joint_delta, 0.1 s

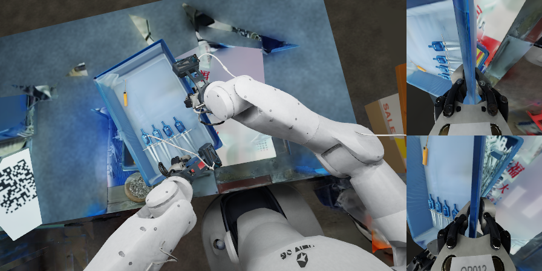R joints -20 -91 30 -59 -21 40 65, 575 114 192, 41 42 -81, 23 -91 -35, 13. L joints 129 49 -117 -129 11 -2 -35, 386 196 186, 39 -10 -91, -91 -17 -37, 10. Camera 347 83 896, 14 4 -99, -32 -94 -9

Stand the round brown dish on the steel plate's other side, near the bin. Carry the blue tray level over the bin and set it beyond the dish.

R503510499480500509510524 L499500501499501502501490
